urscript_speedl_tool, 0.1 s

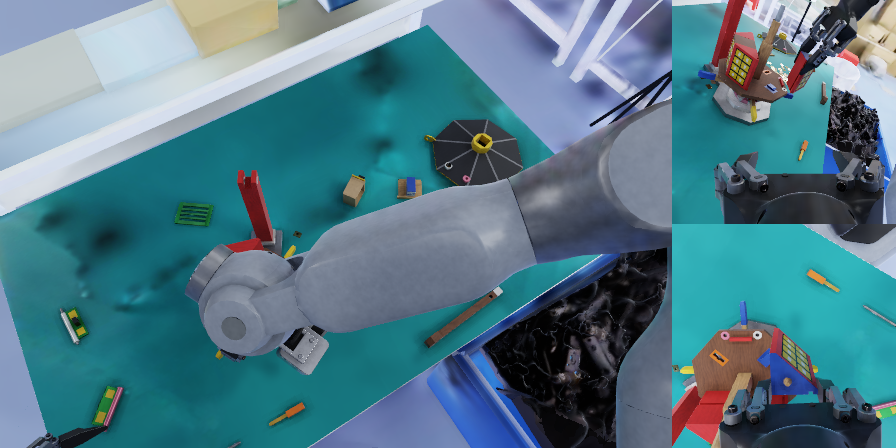R -136 713 174, -21 97 12, -51 0 -86, 47. L -310 724 16, 76 47 45, 65 -46 -61, 84. Camera 906, 0 89 45, 100 0 0

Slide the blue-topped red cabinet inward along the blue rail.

speedl(in_tool([0.015, -0.014, 0.103, 0.00, 0.00, 0.00]), a=5) # right
rq_move(246) # right
speedl(in_tool([0.000, 0.000, 0.000, 0.00, 0.00, 0.00]), a=5) # left
rq_move(15) # left
